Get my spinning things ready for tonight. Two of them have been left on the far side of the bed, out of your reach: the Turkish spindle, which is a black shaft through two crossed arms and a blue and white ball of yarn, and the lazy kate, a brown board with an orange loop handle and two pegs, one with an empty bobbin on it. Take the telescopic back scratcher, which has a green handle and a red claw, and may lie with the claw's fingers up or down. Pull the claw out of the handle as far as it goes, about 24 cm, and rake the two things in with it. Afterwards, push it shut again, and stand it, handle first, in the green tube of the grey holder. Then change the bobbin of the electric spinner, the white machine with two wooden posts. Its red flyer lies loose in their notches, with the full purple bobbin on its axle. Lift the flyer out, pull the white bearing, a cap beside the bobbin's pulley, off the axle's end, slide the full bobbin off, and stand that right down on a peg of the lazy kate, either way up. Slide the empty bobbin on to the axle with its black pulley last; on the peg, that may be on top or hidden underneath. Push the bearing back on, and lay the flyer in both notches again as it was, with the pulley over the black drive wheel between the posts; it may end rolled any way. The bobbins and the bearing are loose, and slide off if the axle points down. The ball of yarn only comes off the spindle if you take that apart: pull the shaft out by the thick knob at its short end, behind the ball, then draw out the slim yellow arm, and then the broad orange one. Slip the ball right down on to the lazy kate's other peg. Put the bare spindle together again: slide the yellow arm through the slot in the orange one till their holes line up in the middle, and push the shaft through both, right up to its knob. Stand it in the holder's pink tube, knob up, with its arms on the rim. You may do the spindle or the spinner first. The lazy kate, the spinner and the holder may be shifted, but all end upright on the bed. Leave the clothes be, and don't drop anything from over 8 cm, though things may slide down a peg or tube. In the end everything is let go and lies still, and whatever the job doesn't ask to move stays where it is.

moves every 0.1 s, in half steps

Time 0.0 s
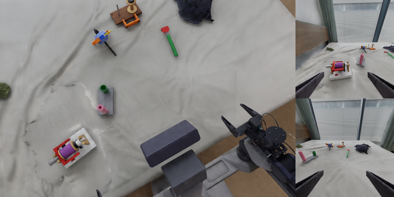C578 R585700282453543577586502551095 L441697200456539581588499548094

R490474526498502499460
R481452551497504498460
R474454563493504496467
R472470562490502497486
R472476562490502497495
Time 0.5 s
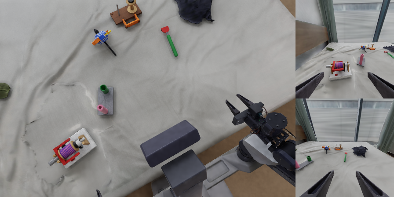C578 R581689294457544579588501547048 L441697200456539581588499548094

R472486537492496498500
R476494544493498496500
R473492556494500499500
R484492578495512493500
R498502561496514491500
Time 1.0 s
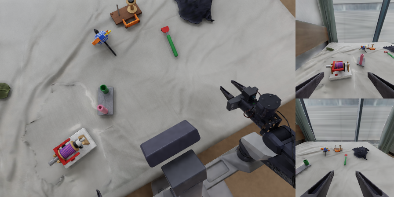C578 R575685307458546578588501547048 L441697200456539581588499548094

R474508547492500498500
R473510558494502499500
R467508571495504497500
R477516549493502496500
R474520547494500499500
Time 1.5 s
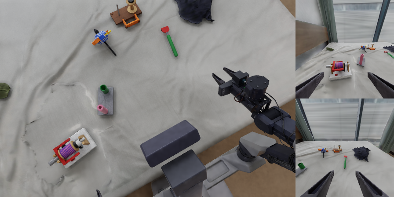C578 R569685319459549577589501546048 L441697200456539581588499548094

R473524556494502499500
R469526568495504497500
R478526547493504496500
R478532545495502497500
R473536553495502497500
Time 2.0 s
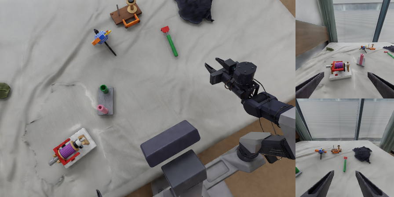C578 R562688332461550577590501545048 L441697200456539581588499548094

R470544563495504497500
R479540543492502498500
R480544539492502498500
R477546546
R472552555497504498500
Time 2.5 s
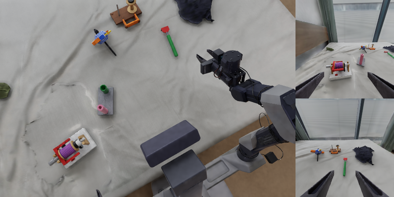C578 R556696344462552577590502543048 L441697200456539581588499548094

R481548538493504496500
R482550533495502497500
R479554541
R477564546497502498500
R485558531493504496500
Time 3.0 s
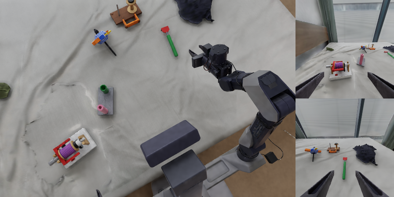C578 R551706354464554576591501542048 L441697200456539581588499548094

R485558528493504496500
R480562532
R479570538
R489564524495502497500
R489564519493504496500
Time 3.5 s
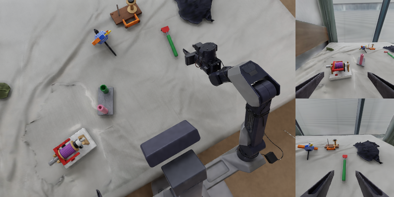C578 R547719361466556575591501540048 L441697200456539581588499548094

R487568523495504497500
R482572529
R491566516495502497500
R493568512495502497500
R491572516
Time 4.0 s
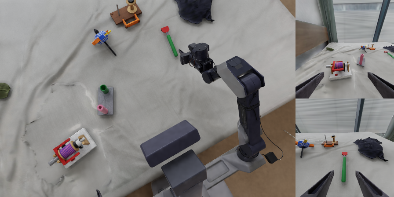C578 R544731367467557576592501539048 L441697200456539581588499548094

R489578519497504498500
R495572509493504496500
R495570504495502497500
R494566506
R494562506
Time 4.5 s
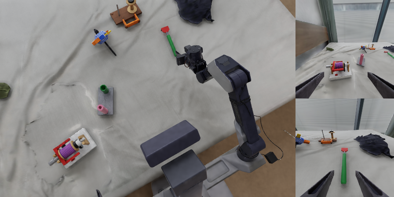C578 R542745371469558575592501538048 L441697200456539581588499548094

R497564501495502497500
R500546500
R498534499
R498530499
R500530500
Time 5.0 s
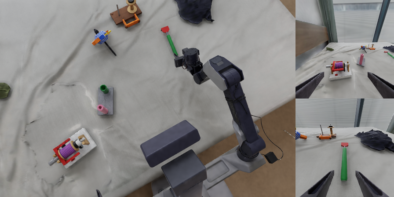C578 R541753371470559575593500538048 L441697200456539581588499548094

R501526498
R501524498
R501522498498502499500
R501522498
R501518498
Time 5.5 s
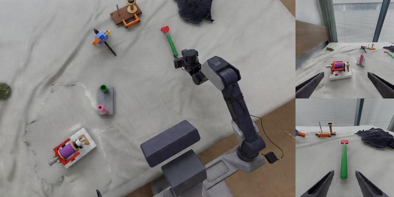C578 R541758372470560574593500537048 L441697200456539581588499548094

R501512498
R501508498
R501504498
R501504498
R501504498
R501504498
R501504498
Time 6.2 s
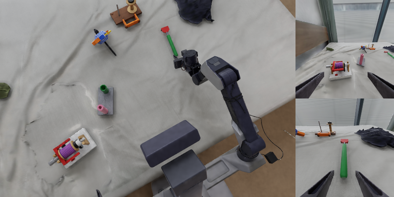C578 R541759372470560574593500537048 L441697200456539581588499548094

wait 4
R494510510
R488522521
R491520516
R496522511
R494518515
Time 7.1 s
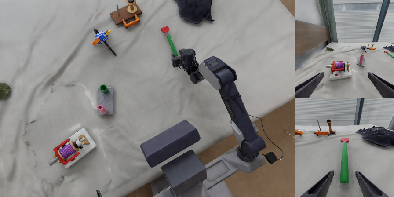C578 R539762375470560574593500537048 L441697200456539581588499548094

R493518517
R497514510
R498514508
R497512510
R497512510
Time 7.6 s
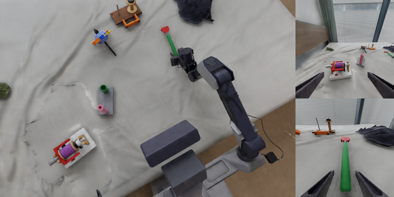C578 R538765378470560575593500537048 L441697200456539581588499548094

R499514511
R499512511
R501508507498500499460
R502504501498498499460
R502500501500500500466
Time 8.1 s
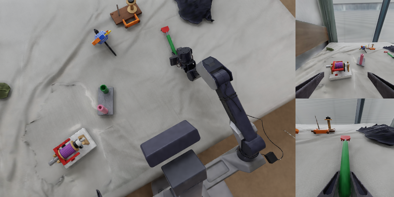C578 R537766379470560574593500537019 L441697200456539581588499548094

R502500501500500500481
R502500501500500500481
R503500502500500500481
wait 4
R495472488500494500490 L504492509495508502471
R489446478499488497490 L508486518487516502471
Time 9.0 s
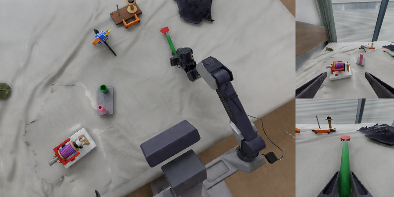C578 R537766377469562572592500539020 L442696201458540581589502545076

R487440479501488498490 L507484520487516502483
R477438471504482500490 L507486524486518501500
R467444452503472499490 L510484528483522502500
R468452450501474498490 L510484528486520501500
R470450451503474499490 L509486530486520501500
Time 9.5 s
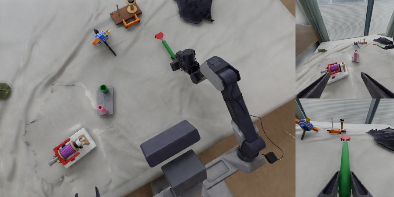C578 R534757367459564565583497556020 L444692207471548582595509529066

R467448445504470500490 L508486534483524502500
R470456451503476499490 L506488531486520501500
R469456453503476499490 L507490533486522501500
R467454445504470497490 L506490538486526501500
R471458450503474499490 L507490536487524499500
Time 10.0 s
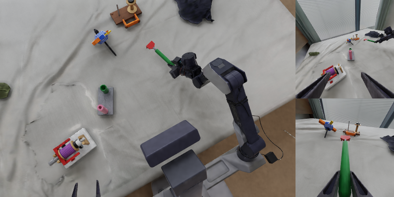C578 R528750353447566553567495574020 L445688215485557581599514509066

R471456450502474501490 L513494539488526498500
R469456444501470498490 L509494542488528500500
R473460451503474499490 L505496537489524499500
R470456451503474499490 L490502535487516502500
R470458442501472498490 L487504541486516504500
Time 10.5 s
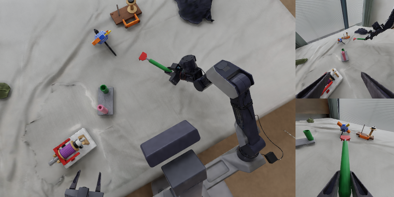C578 R522744340438568539548493587020 L447686224502564577598515485066

R471458450503474499490 L504502539489522499500
R471456450503474499490 L507504541492524498500
R470456442501470498490 L508506548492528498500
R472458448502474501490 L506506542493524496500
R471458450502474501490 L506510542493524496500
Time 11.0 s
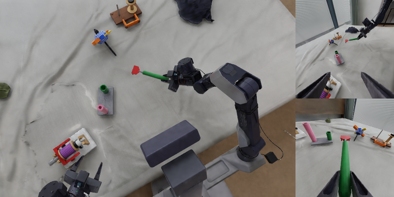C578 R517737327433570524527492596020 L449687234518568571592514464066

R470458442503470499490 L508514548493528496500
R472462448502474501490 L505512544493524496500
R470456451502474501490 L505518544494524494500
R469456444501470498490 L510520549497530494500
R471458450502474501490 L507520545496524495500
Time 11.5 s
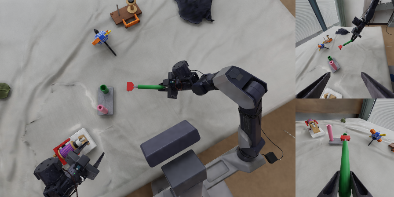C578 R511731313432573507502493600020 L451689245535569563581511443066

R469456449502474501490 L507526545497524494500
R471458441501470498490 L511528550499528493500
R472460448502474501490 L508528543497522494500
R471460450502474501490 L512536543498524492500
R470460442503470499490 L516538550500528491500
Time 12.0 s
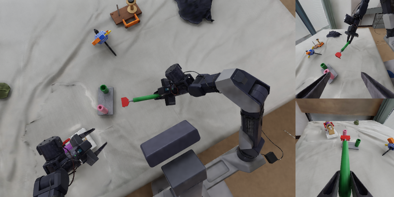C578 R506724300435576491479494597020 L453694256551566555567509426066

R473464451502476501490 L511536543500522491500
R477468460502482501490 L513544542501524489500
R482470463500482500490 L518548546504528489500
R482474470502484501490 L514544540500522491500
R489484487501492503490 L515546531499518490500
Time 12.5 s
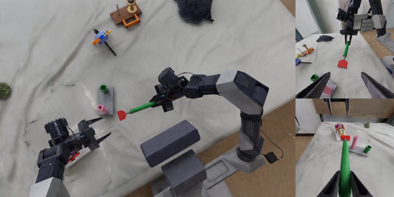C578 R502719291438576481464494593020 L456703266566560544551507414066

R494492494 L516540529503518490500
R497494498 L514538528503516490500
R497494498 L512536520500512491500
R497494498 L508524514501508494500
R496494500 L509520509502506497500
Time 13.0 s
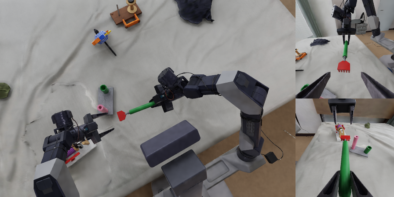C578 R502719291438576481464494593020 L459710271574555538542507409066

R497496498 L509516509502506497500
R498496499 L509514509503506495500
L506514510502506497500
L505514507500506496500
L507512508502506497500
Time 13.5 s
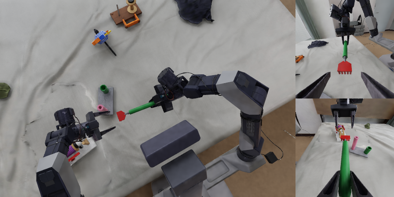C578 R502719291438576481464494593020 L460713273578552536538508408066

L506514506
L505508503
L503502502
hold
hold
L515510510499502497500
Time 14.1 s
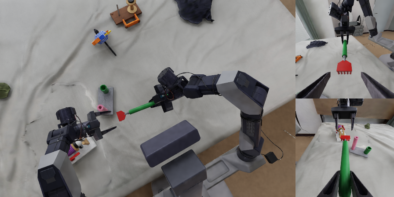C578 R502718291438576481464494593020 L461715274578551535537508407066

L525516516
L531520515
L521516507
L516512504496500500500
L513512505
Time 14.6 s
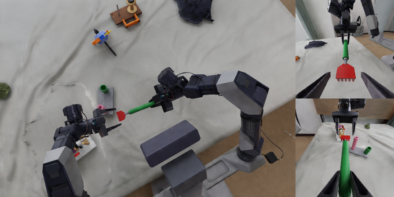C578 R502718291438576481464494593020 L466717277579550534536506407066

L515512506
L513512505
L513512505
L514512503
L511510501497502501500
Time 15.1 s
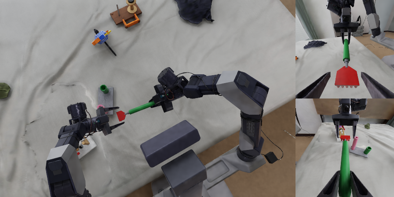C578 R502718291438576481464494593020 L469719278579551534536506407066

L505506498497502501460
L503504499498500499460
L500502500500500500460
L500502500498500499460
L500500500498500499460
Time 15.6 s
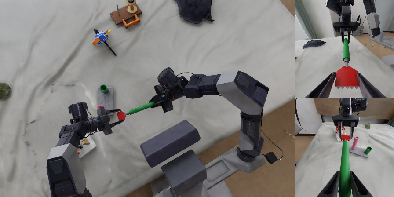C578 R502718290438576480463494593020 L469720278579551533536506407043

L500500500500500500460
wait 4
R528498511 L472504489
R555494521 L444508478
R547492522 L451506482
R552492522 L452506483
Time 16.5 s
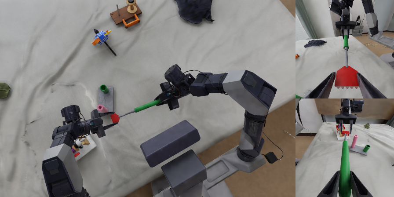C578 R509718293438576480463494593020 L462721276579551533535506407043

R563492523 L442508477
R560490524 L443510480
R555492521 L449510481
R551494519 L451508482
R549494518 L451508482
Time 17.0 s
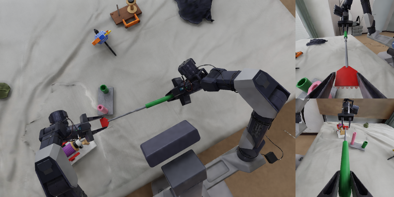C578 R521716298438576480463494593020 L449722271580550533535506407043

R541494516 L462508486
R526496510 L477506492
R521496507 L482506492
R522498505 L480506491
R521498507 L478506490
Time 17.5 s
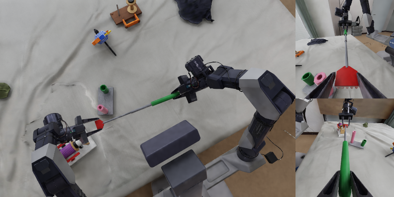C578 R527715300438576481463494593020 L444723269580550533535506407043

R519498506 L479506493
R518498505 L482504492
R518498505 L482504492
R519498506 L482504492
R513498505 L487504495
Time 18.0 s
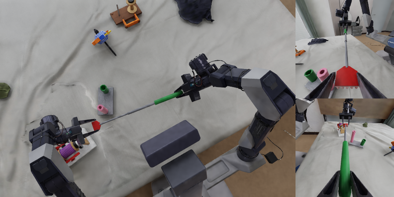C578 R530715301437575480463494593020 L441723268580550533535506407043

R508498502 L492504498
R508500502 L490506497
R508500502 L490506497
R508500502 L491506495
R508500502 L491504495
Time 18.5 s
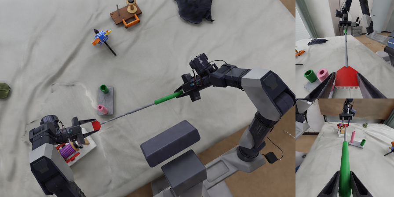C578 R530715301437575480463494593020 L441723268580549533535506407043

R505500503 L490504497
R505500503 L490504497
R505500503 L491504495
R505502503 L490506497
R505502503 L490504497
R505502503 L490506497
R505502503 L490506497
R505502503 L490506497
R503502502 L490506497
R503502502 L490506497
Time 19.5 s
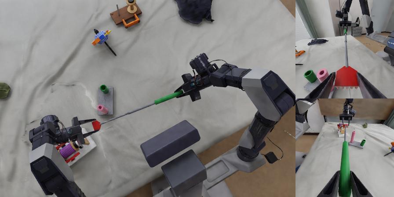C578 R530714301437575480463494593020 L441723268581549533535506407043

R503502502 L491506495498500503523
R503502502 L490506497498500503523
R503502502 L492504498499498502519
R495500493 L509494505
R495500493 L511492504
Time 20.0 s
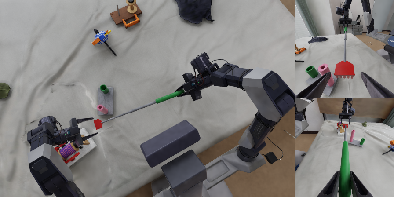C578 R532715302438576482464493593020 L439725267579552533536505407065

R497500496 L508494502
L504496500
L490488494
L475480488
L463480489
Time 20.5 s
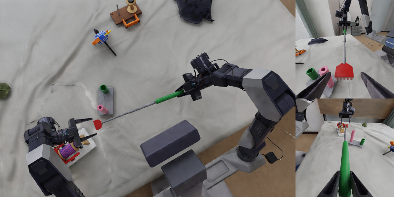C578 R531715302438576481464493593020 L437721266580551533535506406065

L463484489
R482482513500512500490 L467490489495490502500
R467464527498526499490 L470492488494480503500
R452456542503532499490 L471486482495472504500
R445458545504534500490 L471476475495470504500
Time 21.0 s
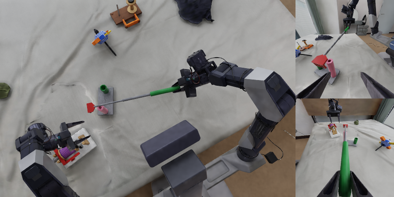C578 R525709307437577492483496598020 L430719262574553541548501412065

R443468546503534502490 L475472468495470504500
R444480544502534501490 L480474466497470505500
R444494544501536498490 L488478468498476503500
R442498543499536497490 L492480473501482503500
R442500543498536499490 L494488485501490503500
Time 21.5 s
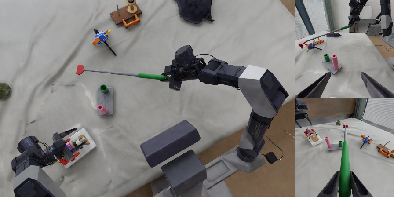C578 R512705319438578513517497598020 L427714256563556554565499424065

R441504545500536500490 L497496494
R444510544501536498490
R442514543499534497490
R442520543499534497490
R444524544499536497490
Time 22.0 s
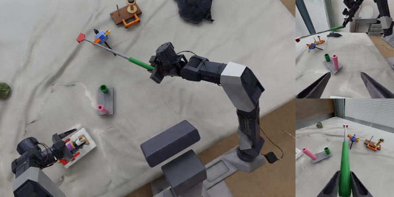C578 R499706331447578532549498587020 L427714255563556554566500425065

R463522525499520497490
R469526519499516497490
R474524522499520497490
R469518526501520498490
R476520519501514498490
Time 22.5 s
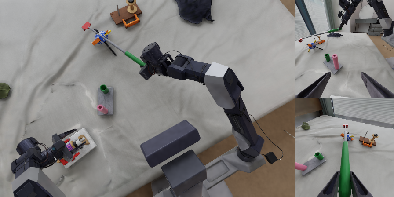C578 R492711336454580539563498578020 L427714255562556555566500425065

R481520514501510498490
R489520512501508498490
R490516510501508498490
R491512511501508498490
R491510511501508498490
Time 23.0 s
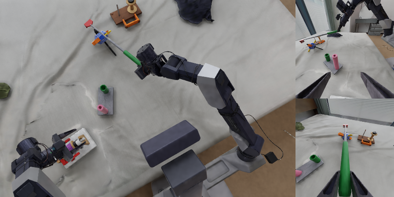C578 R489715338458581542568498573020 L426714255562556555566500425065

R492510510501506498490
R493510508503506499490
R497506505
R498500503
R500498504
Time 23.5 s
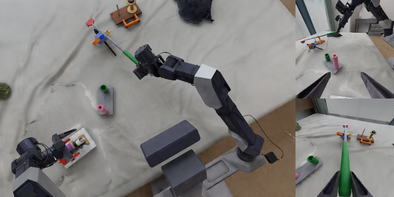C578 R488717339459581543570497571020 L426714255562556555566500425065

R500496504
R502496505
R502496505
R501498503
hold
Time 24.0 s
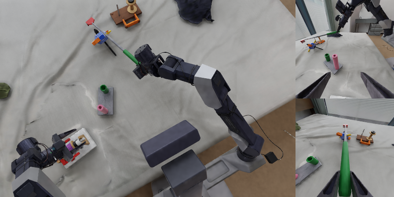C578 R488717339460580544570497571020 L426714255562556555566500425065

hold
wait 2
R501510494
R503524486501498498490
R504528484
R504524489
